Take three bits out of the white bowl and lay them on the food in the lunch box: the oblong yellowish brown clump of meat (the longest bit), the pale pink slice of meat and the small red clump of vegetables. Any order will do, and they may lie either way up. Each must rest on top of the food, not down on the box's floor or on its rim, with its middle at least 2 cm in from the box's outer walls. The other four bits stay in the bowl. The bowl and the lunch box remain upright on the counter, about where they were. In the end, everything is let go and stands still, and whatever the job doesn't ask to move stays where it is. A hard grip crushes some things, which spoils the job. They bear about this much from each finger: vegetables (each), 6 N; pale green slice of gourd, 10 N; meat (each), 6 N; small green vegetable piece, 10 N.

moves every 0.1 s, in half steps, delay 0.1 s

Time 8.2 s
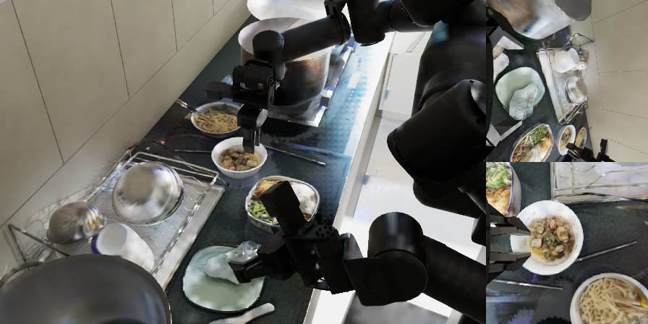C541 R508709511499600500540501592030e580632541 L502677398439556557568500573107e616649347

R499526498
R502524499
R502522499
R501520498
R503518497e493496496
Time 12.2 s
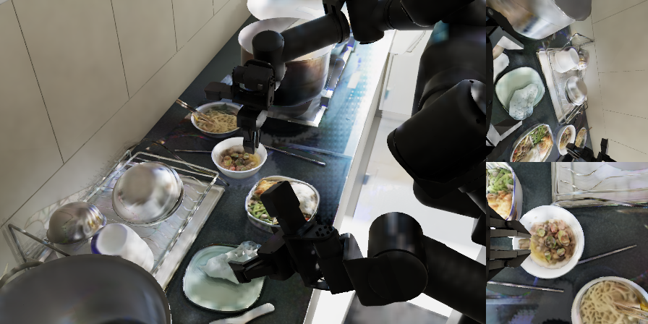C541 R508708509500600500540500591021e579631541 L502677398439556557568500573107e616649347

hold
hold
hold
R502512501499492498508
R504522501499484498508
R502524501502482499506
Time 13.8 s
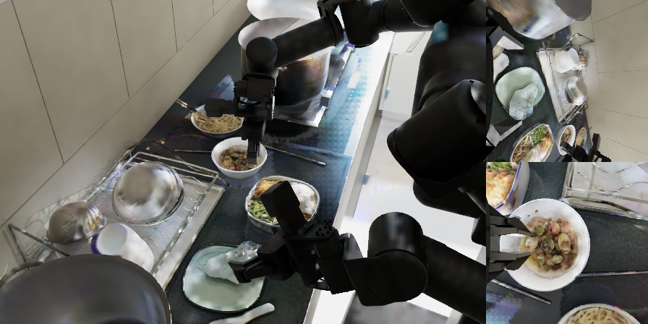C541 R509717509500600500517500599028e574631537 L502677398439556557568500573107e616649347

R500506500
R498508499
R499510498
R501512498
R501512498
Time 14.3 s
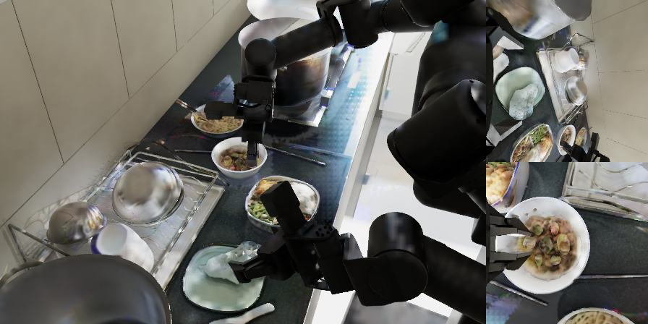C541 R509719510500600500515500599028e574631536 L502677398439556557568500573107e616649347

R501512498
R501512498
R502512499
R501510498
R501506498
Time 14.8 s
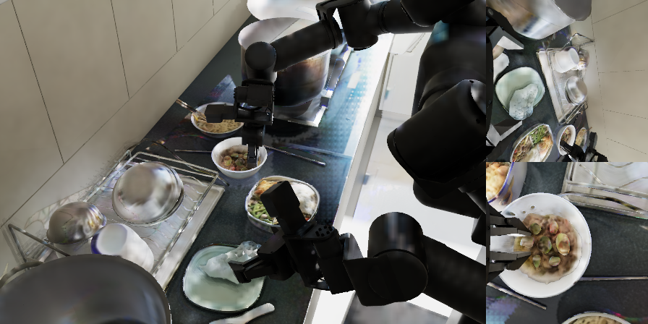C541 R509721510500600500515500599028e573632536 L502677398439556557568500573107e616649347

R501504498
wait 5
R498502499
R494502500
R494500500
hold
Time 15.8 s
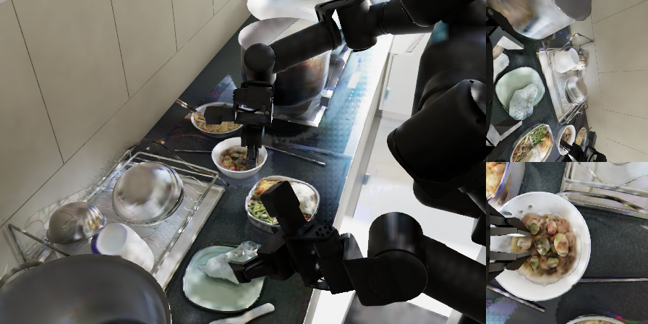C541 R509722509500600499515501599028e573632535 L502677398439556557568500573107e616649347

hold
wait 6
R500500500500500500492
R500500500500500500492
R500500500500500500494
hold
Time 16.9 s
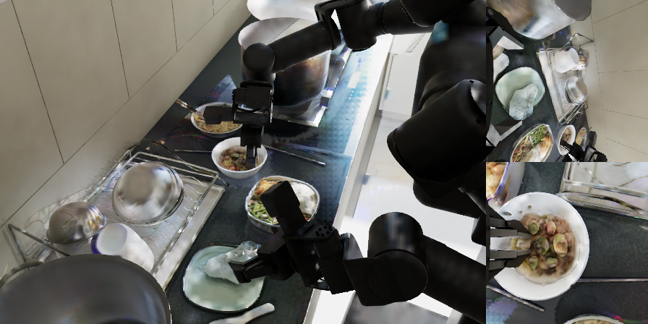C541 R508722509500600500515500599022e572632534 L502677398439556557568500573107e616649347

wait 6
R500488500
R500474500
R500436494
R503406489
R498432492
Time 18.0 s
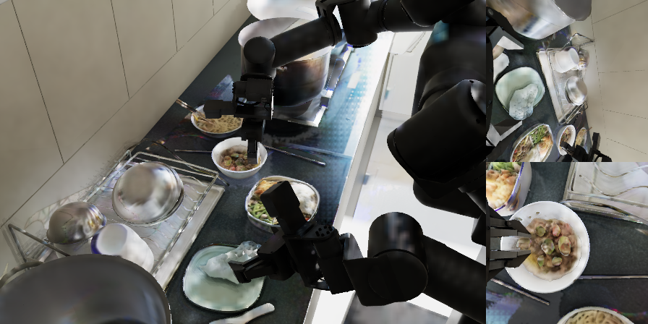C541 R509714508501600500515500599022e573630536 L502677398439556557568500573107e616649347

R498476501
hold
hold
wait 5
R504502478501488502500e495498497
R519504428502460506500e485490490
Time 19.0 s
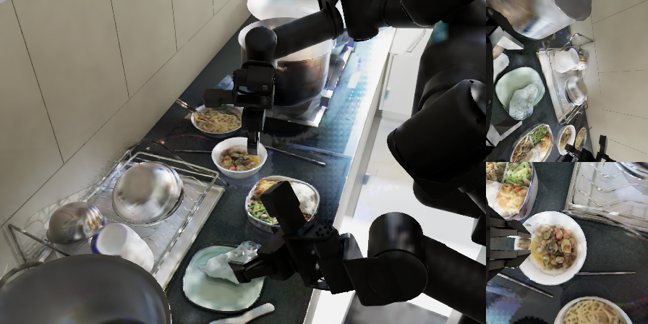C541 R509708507500600500514500599022e574627539 L502677398439556557568500573107e616649347

R548506371502428506500e472480481
R586510344501406504500e463474473
R618516361502404499500e465470473
R626518403504416493500e470472477
R593514448504444493500e478480483
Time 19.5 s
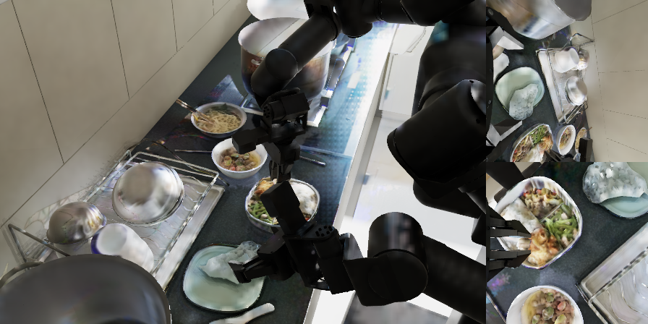C541 R528711478498600499451500587022e568623535 L502677398439556557568500573107e616649347

R539504482503476497500e491490492
R506500500
hold
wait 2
R498504501
R498508501
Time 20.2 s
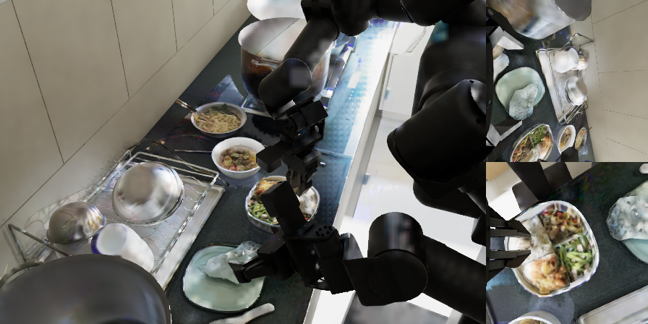C541 R536713473500600500436500577022e566621533 L502677398439556557568500573107e616649347

R500510500
R504512499
R502512499
R502510499
R502506499
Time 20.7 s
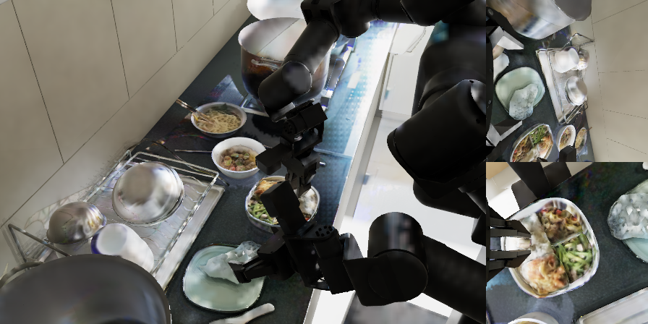C541 R536715474500600500436500577022e566622532 L502677398439556557568500573107e616649347

R502504499
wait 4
R502500499500500500507
R502498499500500500507
R502488499500500500506
R500478500
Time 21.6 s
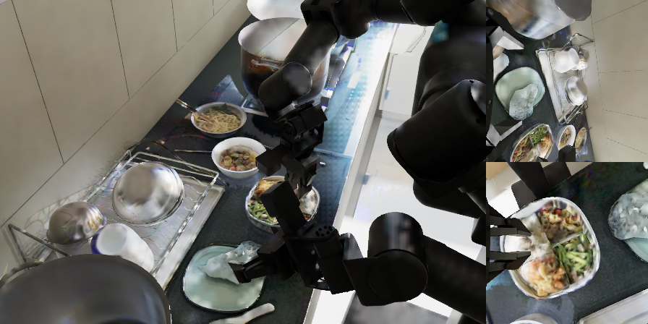C541 R536715473501600500436500577028e566622532 L502677398439556557568500573107e616649347

R492464507
R484452511
R484466509
R489486505
R497496503
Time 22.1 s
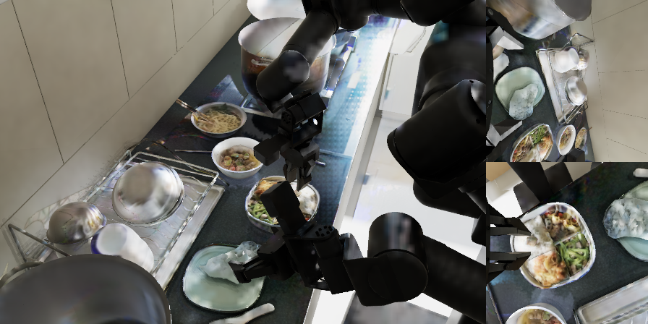C541 R535708474501600500436500577029e566618533 L502677398439556557568500573107e616649347

R499498502
R499498502
R499496502
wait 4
R490500509500498500500
R482500516500494500500
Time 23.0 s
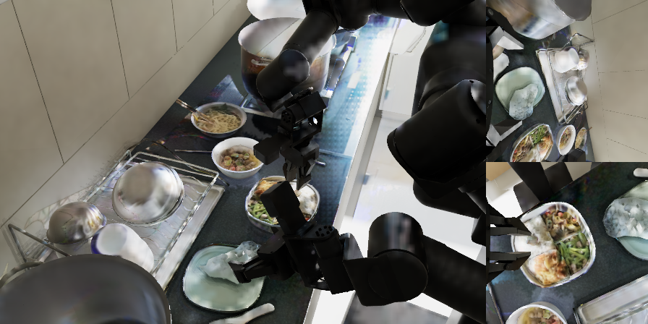C541 R534708475500600500436500577029e566618534 L502677398439556557568500573107e616649347

R475500520500494500500
R474500518498492501500
R474500518500492500500
R476498517500494500500
R475498516500494500500e491476496
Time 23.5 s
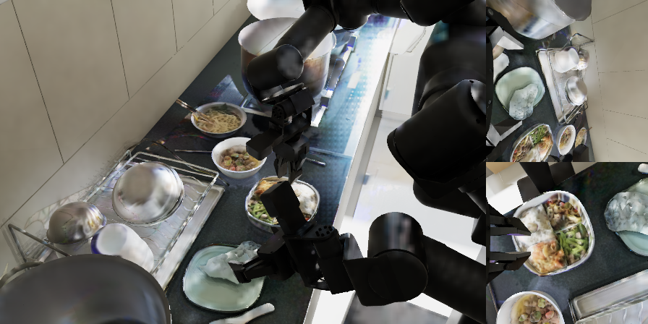C541 R529708480501600500431500572029e565617533 L502677398439556557568500573107e616649347

R477498515501494502500e491472496
R476500519502492501500
R480502518500490500500
R478502519500492500500
R478500519500492500500
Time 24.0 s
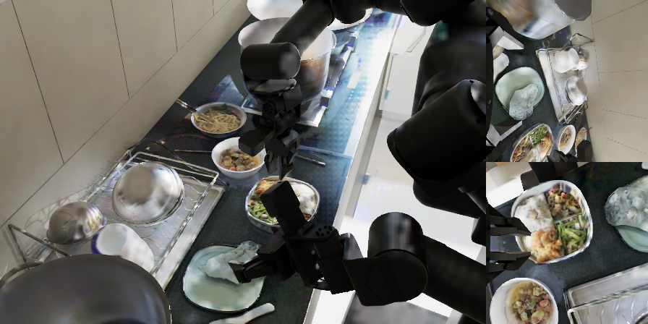C541 R523708484500600499426501567029e564612533 L502677398439556557568500573107e616649347

R477500521502492499500e490470495
R476500519502492499500e490468493
R476500524502492501500
R477502521501492502500
R478502519500490500500
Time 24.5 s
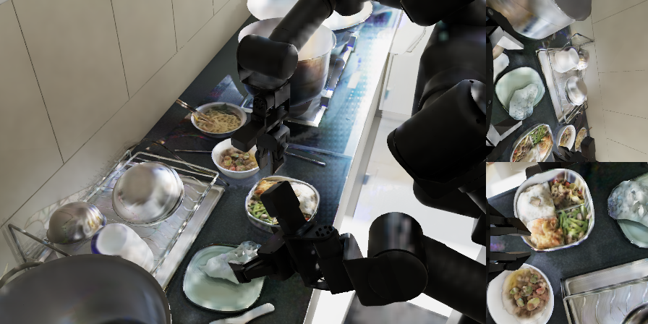C541 R518708489500600500421500562029e562608532 L502677398439556557568500573107e616649347

R479500521502490499500
R477500521502490501500
R476502519500490500500
R477502521500490500500
R486502515
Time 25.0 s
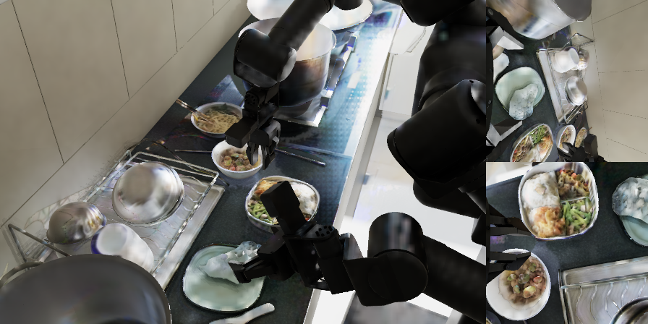C541 R512708493500600499416501554029e561604531 L502677398439556557568500573107e616649347

R486500515502494499500
R481502514500490500500
R475500522501488502500e500500500
R478502523502488499500e500504500
R479504521500490500500
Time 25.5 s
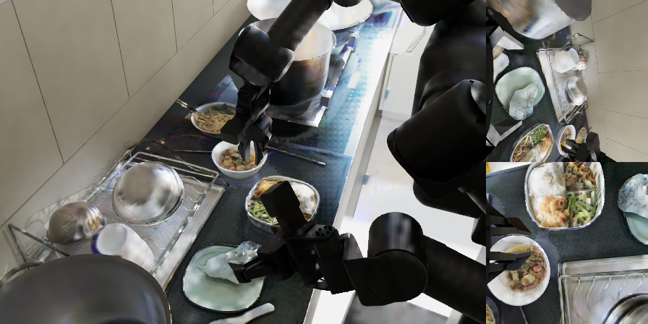C541 R507707498500600500412500547029e561603530 L502677398439556557568500573107e616649347

R487504512
R487502514502492499500
R480500516502488499500
R477502521500488500500
R478502523500488500500
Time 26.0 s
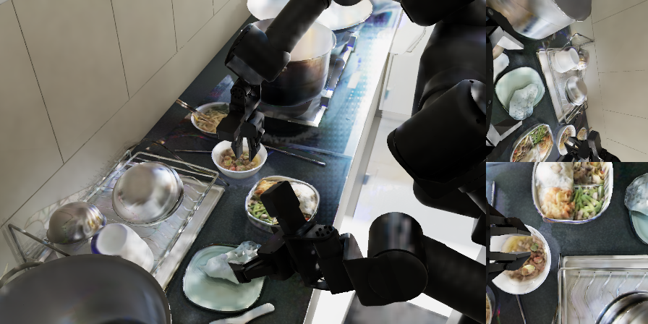C541 R503708501500600500408500539029e561602530 L502677398439556557568500573107e616649347

R482502518502490499500
R484502515502490499500e501512502
R484502515500488500500e503516503
R485506513498490499500
R486506515500490500500
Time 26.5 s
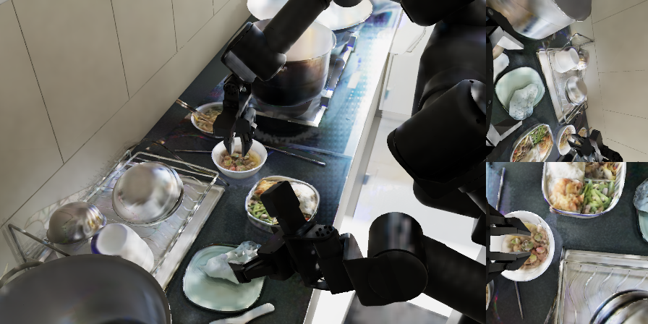C541 R498707505500600500404500529029e561603530 L502677398439556557568500573107e616649347

R489506514502492499500
R493506510502490499500
R490506509500490500500
R490504509499492498500e503516503
R490504509500492500500e503518503
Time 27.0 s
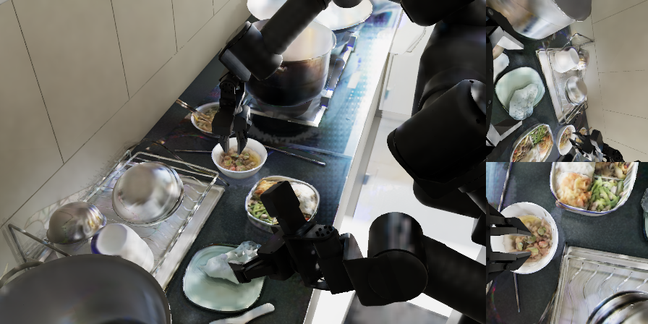C541 R495708508500600500402500521029e561604530 L502677398439556557568500573107e616649347

R493506504498494501500
R494506508499494498500
R496504507
R497508505502494499500
R497508503500490500500
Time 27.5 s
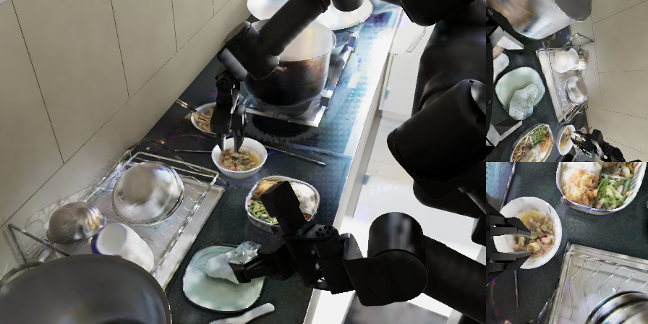C541 R493708510500600500401500516029e561606530 L502677398439556557568500573107e616649347

R497510505499490498500e503518503
R496510507502490499500e505520503
R497510503500492500500
R497508503498492499500
R493506506499492498500
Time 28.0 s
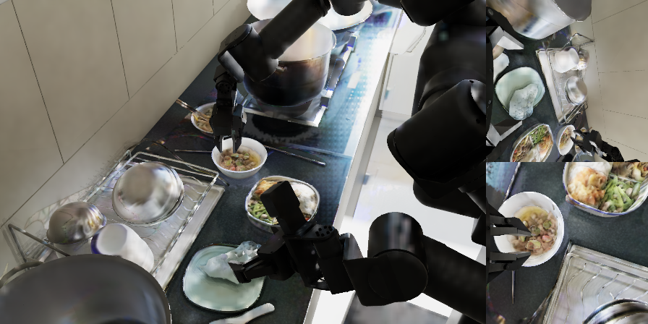C541 R491710511500600500400500507029e561608530 L502677398439556557568500573107e616649347

R496508507502490499500
R499508502500492500500
R501508502e503514503
R501506504e503512503
R502504499
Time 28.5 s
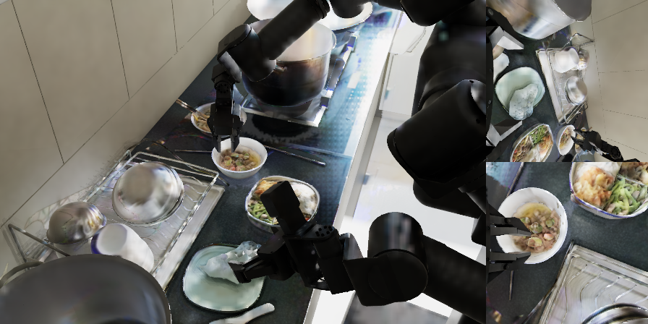C541 R490711512500600500400500501029e561610530 L502677398439556557568500573107e616649347

hold
hold
R502510501500502500500
R502518499500504500500
R501522498500504500500
R501518496500504500500
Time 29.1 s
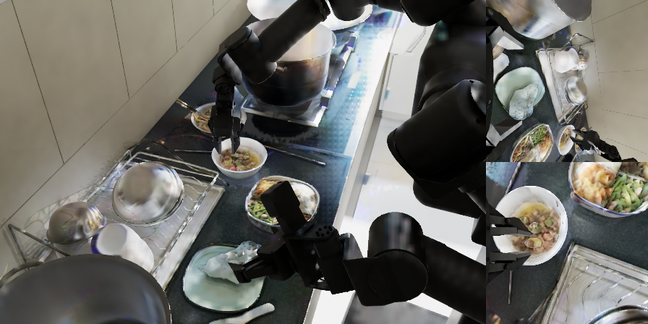C541 R491713513500600500400500504029e562612530 L502677398439556557568500573107e616649347

R501516496
R499516496500502500500
R499514496500502500500
R501512496e503522497
R501510496500502500500e504522499
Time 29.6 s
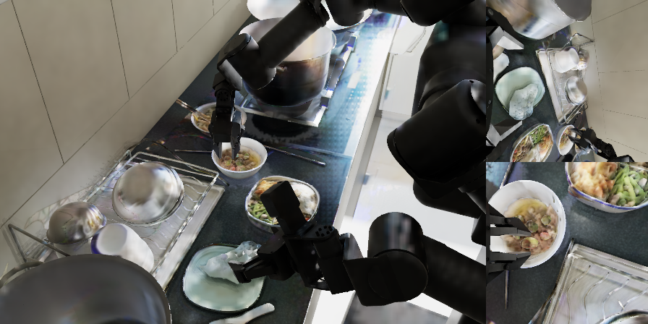C541 R490716512500600500400500506029e561615529 L502677398439556557568500573107e616649347

R503512495
R501512498
R499512498
R499512496
R499510496
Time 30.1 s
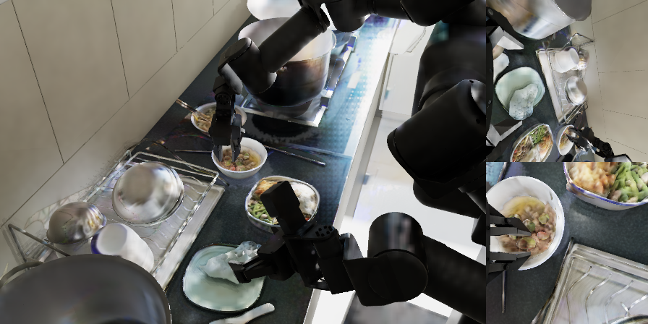C541 R491719512500600500400500507029e562618528 L502677398439556557568500573107e616649347

R499510498
R499512496e503520497
R499512498e505522496
R503512495
R502506499
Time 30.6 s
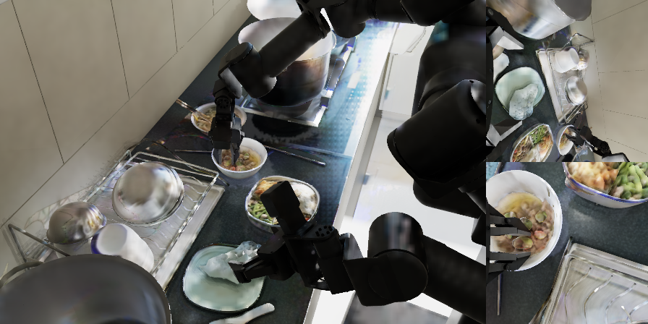C541 R491721512500600500400500507029e562621528 L502677398439556557568500573107e616649347

hold
hold
hold
R500502500500500500487
R500500500500500500487
R500500500500500500490
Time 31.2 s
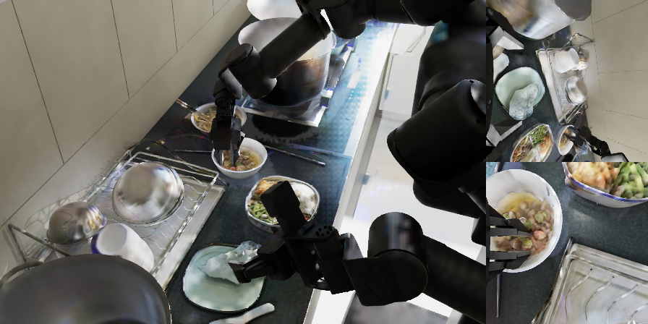C541 R491722512500600500400500507022e562621528 L502677398439556557568500573107e616649347

hold
hold
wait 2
R499486498
R499474498
R501434496
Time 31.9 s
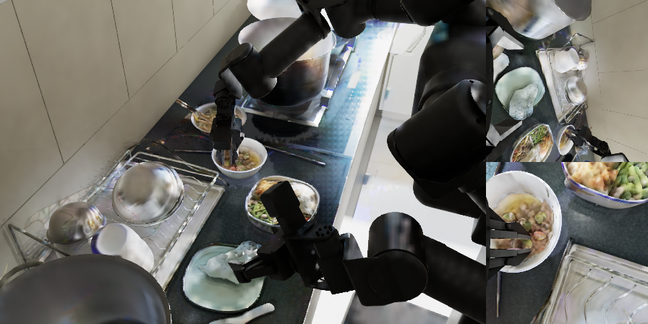C541 R491720512500600500400500507017e563620528 L502677398439556557568500573107e616649347

R505404490
R498428492
R497474497
hold
R504502501
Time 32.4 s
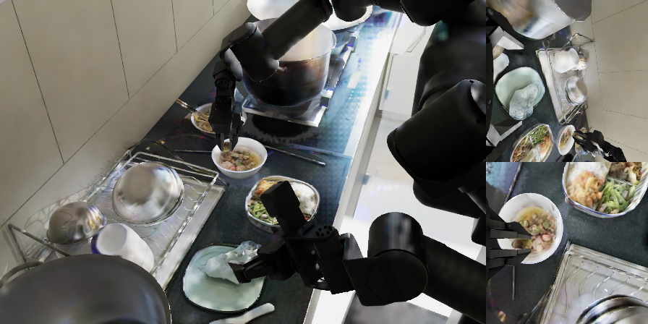C541 R491707510500600500400500507017e563612532 L502677398439556557568500573107e616649347

R502502501
R502502501
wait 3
R502502487e497502497
R506506450498502501500e492504488
R514510398494502502500e484508475
R527512359492500502500e479512462
R546512343494498502500e477514457
R563508344e476514453
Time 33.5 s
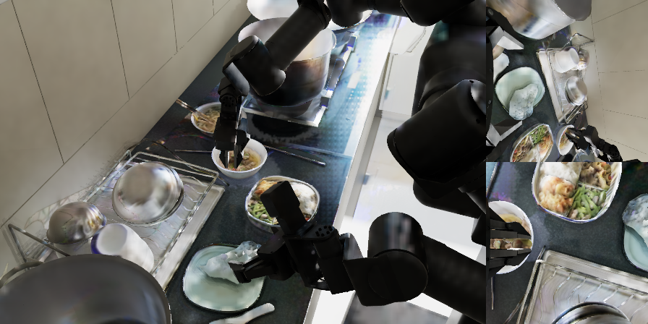C541 R496710491499600498401499511017e560614527 L502677398439556557568500573107e616649347

R575502359499496498500e478514452
R575496386503494497500e481512456
R565494414504492499500e485510465
R541494446502494499500e491506478
R517496474e497504488
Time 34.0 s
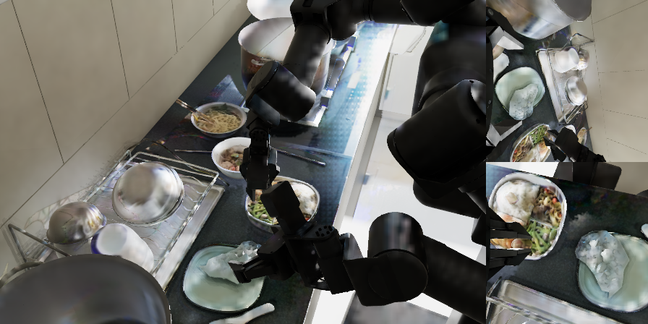C541 R512711464500600500400500508017e556617518 L502677398439556557568500573107e616649347

R502496491
R498498494
R498498494
R498498494
R498498494
R499498496
hold
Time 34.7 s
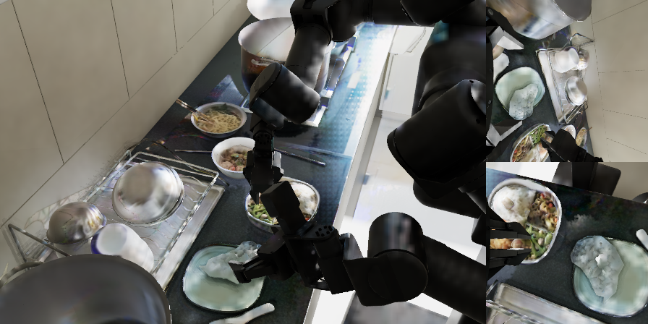C541 R513710462501600500400501508017e556617517 L502677398439556557568500573107e616649347

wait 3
R500506500
R502512499
R502516501
R503516503
R502516501
R502514501
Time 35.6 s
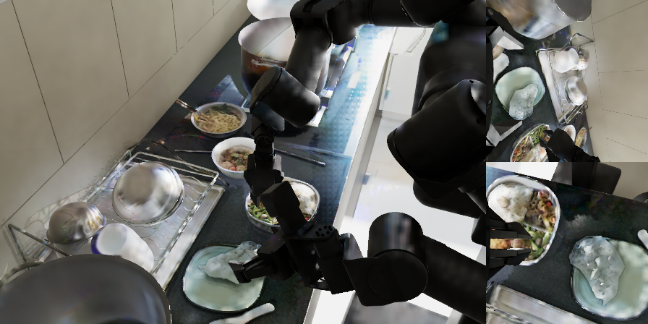C541 R514713462500600500400500507017e556619516 L502677398439556557568500573107e616649347

R502512501e507520502
R501512504e507522502
R506514500
R505512503
R501510504
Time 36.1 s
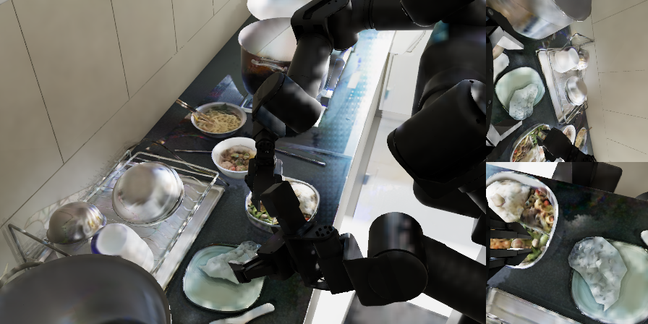C541 R514715462500600500400500507017e557623516 L502677398439556557568500573107e616649347

R501510504
R501512504
R503514503
R503514503e506520500
R501510502e507520502
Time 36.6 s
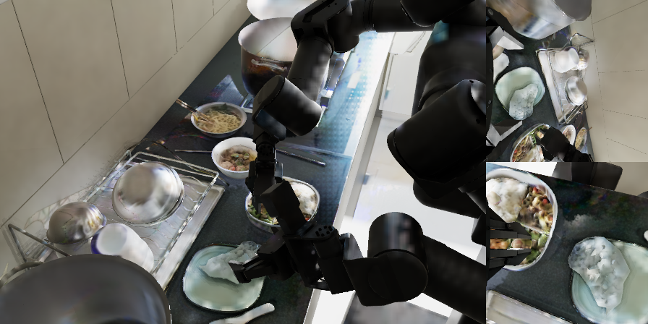C541 R514718462500600500400500507017e557624516 L502677398439556557568500573107e616649347

R504506501
R501502504
R500500506
R500500506
R499500504
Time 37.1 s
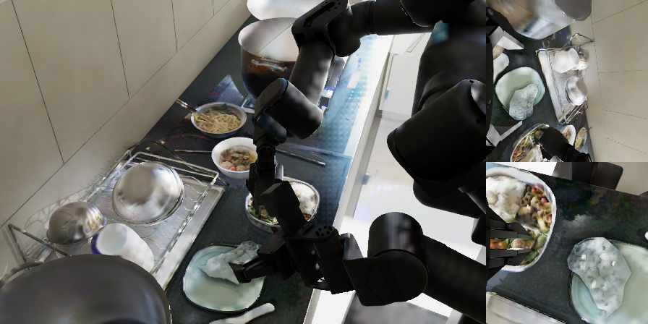C541 R515719462500600500400500507017e558626516 L502677398439556557568500573107e616649347

hold
hold
R501500502500500500514
R501498502500500500514
R500488500500500500510
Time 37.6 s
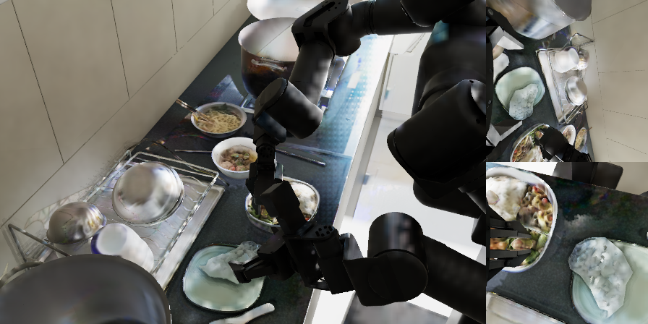C541 R515719462500600500400500507024e558626516 L502677398439556557568500573107e616649347

R499478498
R495454506
R493436512
R491454511
R495482504
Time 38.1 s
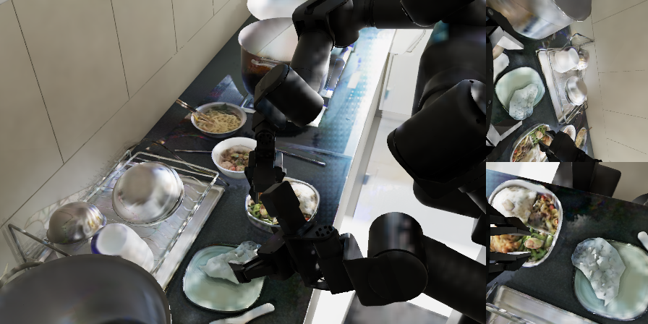C541 R514710463501600500400501507030e558621519 L502677398439556557568500573107e616649347

hold
hold
R489502512500502500500e502500506
R458504548498508501500e510502520
R422506602497514503500e522502539
R411508651499518502500e530502552
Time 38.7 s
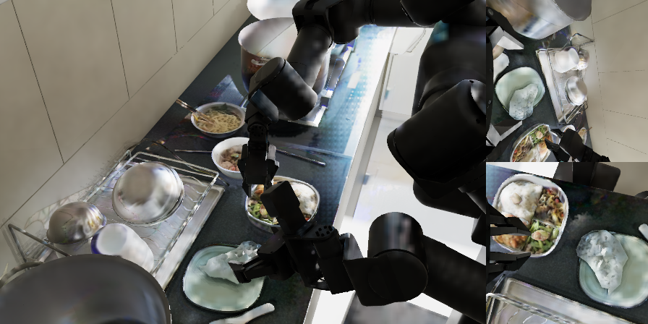C541 R508709469500600498400500510030e559620522 L502677398439556557568500573107e616649347

R424508676502518499500e532504553
R449506667504516499500e529504543
R474504616504512499500e521502529
R492504550e507502510
R500502508
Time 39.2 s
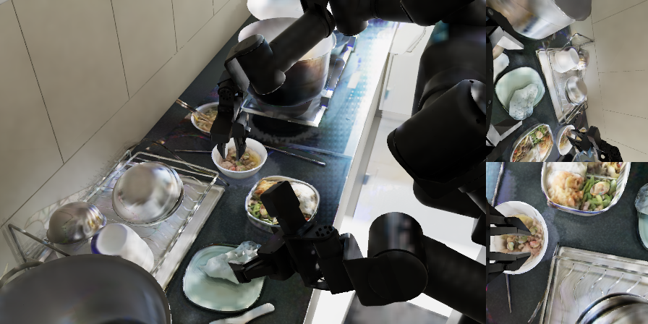C541 R494709504500600500402500521030e565621532 L502677398439556557568500573107e616649347

hold
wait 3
R502512499500500500492
R502520499500500500492
R500524500499502498494
R499522498
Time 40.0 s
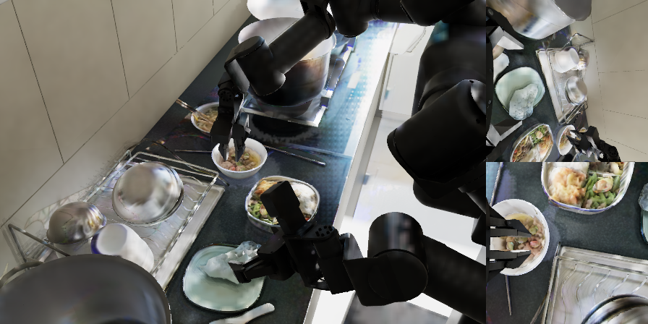C541 R494712504500600500402500522023e565622532 L502677398439556557568500573107e616649347

R499520498
R499518498
R499516498
R499514498500502500500
R499514498
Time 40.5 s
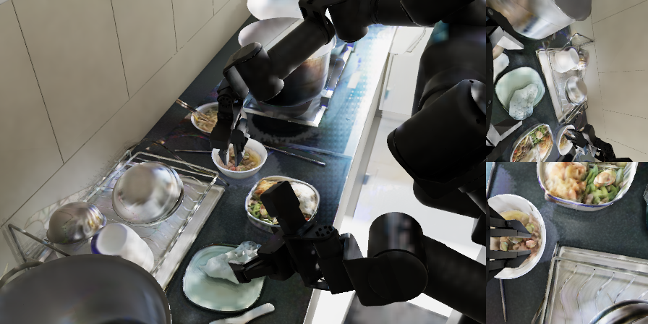C541 R494716504500600500403500523022e565624530 L502677398439556557568500573107e616649347

R499512498
R499510496
R499510496
R499510496
R498512499
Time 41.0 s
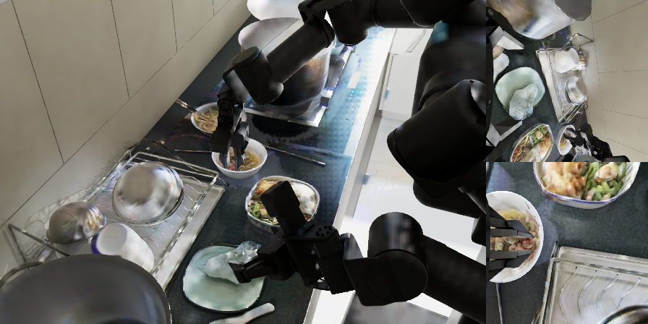C541 R494719504501600500403501524022e565626529 L502677398439556557568500573107e616649347

R498512499
R499512498
R499512498e505516494
R499512498e505518494
R501510496
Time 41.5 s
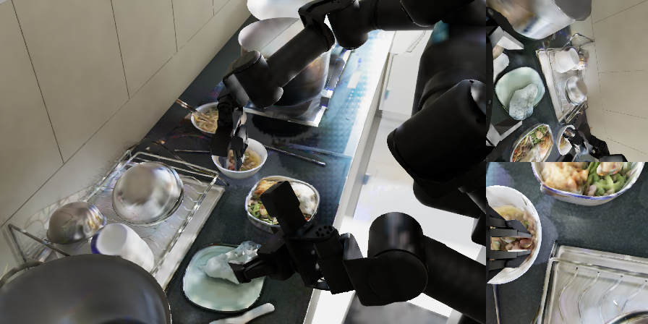C541 R494721505500600500403500523022e565628528 L502677398439556557568500573107e616649347

R499504496
hold
hold
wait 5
R500500500500500500491
R500500500500500500491
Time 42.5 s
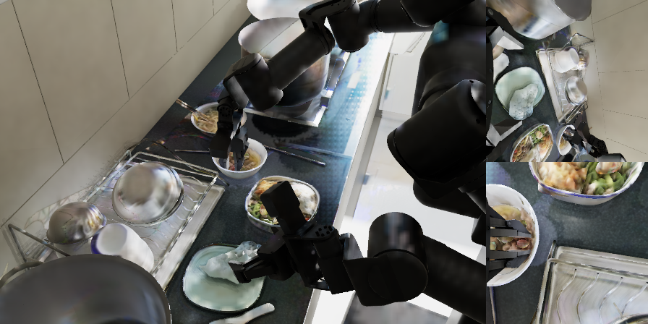C541 R494722504500600500403500523021e565629527 L502677398439556557568500573107e616649347

R500500500500500500494
hold
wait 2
R500486500
R500474500
R503434497
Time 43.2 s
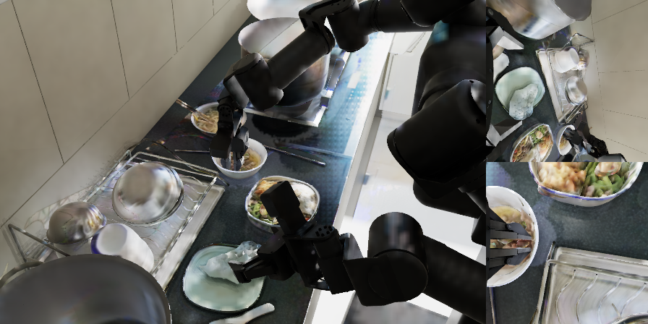C541 R494721503501600500403501523015e565628528 L502677398439556557568500573107e616649347

R509404495
R501428496
R496472501
hold
R503500503
